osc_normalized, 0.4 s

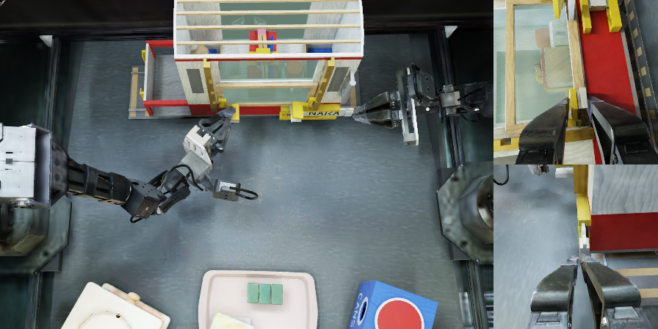R 199 -217 66, -1 96 -29, 100 0 -2, 0. L 189 42 112, 74 -67 -7, -5 4 -100, 16. Camera -147 20 976, 26 -1 -96, -2 -100 0

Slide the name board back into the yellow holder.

[0.009, 0.135, -0.013, 0.000, 0.000, 0.000, 1.00, 0.000, 0.000, 0.000, 0.000, 0.000, 0.000, 1.00]
